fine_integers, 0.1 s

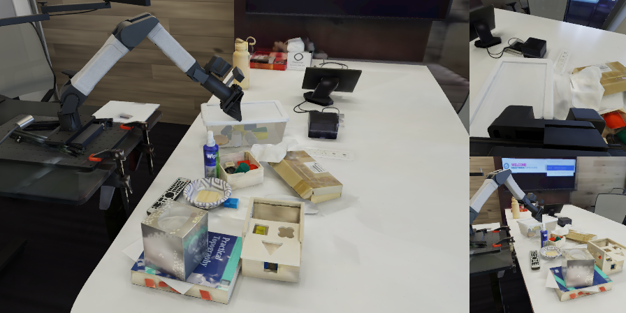R 498 298 134, 74 21 -64, 28 -96 1, 18. Camera 704 -1005 726, -14 85 -50, 99 16 0
49830,29761,13412,-27189,-4021,-12721,1842

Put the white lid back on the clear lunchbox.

49888,29847,13538,-27197,-4021,-12732,3573
